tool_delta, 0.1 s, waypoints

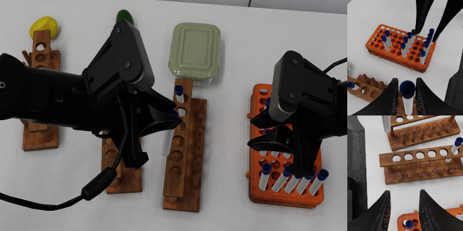R 119 500 251, -60 79 13, 21 0 98, 24. L -7 456 255, 74 63 22, 28 0 -96, 15. Camera 739, 0 87 49, 100 0 0

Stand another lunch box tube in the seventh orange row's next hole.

R530453505506500495501 L500530483482503513485
